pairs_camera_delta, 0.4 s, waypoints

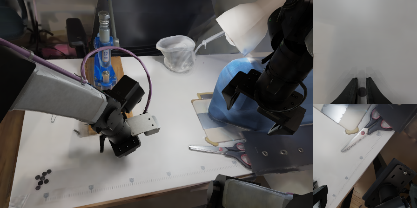R 199 28 465, -5 58 81, 77 54 -35, 89. L -72 117 623, 20 49 85, 45 72 -52, 9. Camera 563, 14 -66 -74

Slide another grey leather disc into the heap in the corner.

R: position x=+0 y=+0 z=+0 rotation rx=+0.3 ry=+0.4 rz=+0.0 grip=+1 | L: position x=-64 y=+32 z=-26 rotation rx=-4.1 ry=-4.2 rz=+2.7 grip=-1
